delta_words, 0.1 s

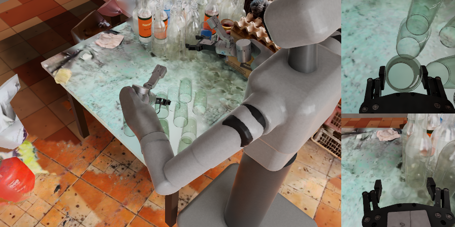R 117 980 1247, -76 28 59, 62 2 79, 70. L -24 1067 975, 31 71 64, 90 -1 -43, 54. Camera 1176, 1 76 64, 100 -2 0

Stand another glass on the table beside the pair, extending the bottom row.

L right 1 down 6 away 2 tipaway 0 close 11
